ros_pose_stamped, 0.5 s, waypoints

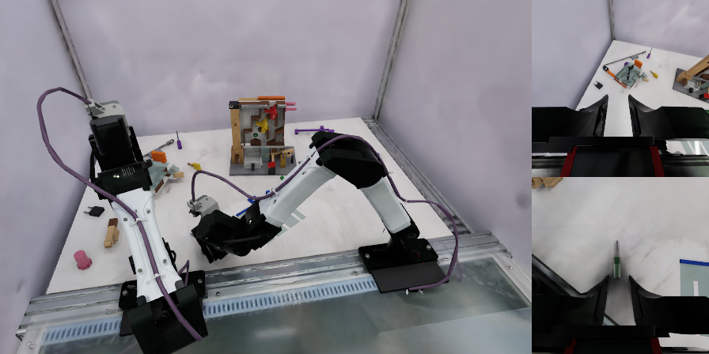R 116 190 20, 69 50 -53, 61 -79 5, 38. L 204 369 272, 92 30 -25, 31 -95 0, 39. Camera -472 137 727, 76 -14 -63, -17 -98 0
right_pose: {position: {x: 0.1156, y: 0.1899, z: 0.0198}, orientation: {x: -0.825, y: -0.292, z: -0.464, w: 0.136}}
right_gripper: {position: 0.0385}
left_pose: {position: {x: 0.2040, y: 0.3694, z: 0.2717}, orientation: {x: -0.781, y: -0.123, z: -0.605, w: 0.094}}
left_gripper: {position: 0.0387}

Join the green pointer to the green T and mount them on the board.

right_pose: {position: {x: 0.1214, y: 0.2008, z: 0.0271}, orientation: {x: -0.821, y: -0.284, z: -0.472, w: 0.150}}
right_gripper: {position: 0.0388}
left_pose: {position: {x: 0.2040, y: 0.3693, z: 0.2715}, orientation: {x: -0.782, y: -0.123, z: -0.604, w: 0.094}}
left_gripper: {position: 0.0391}
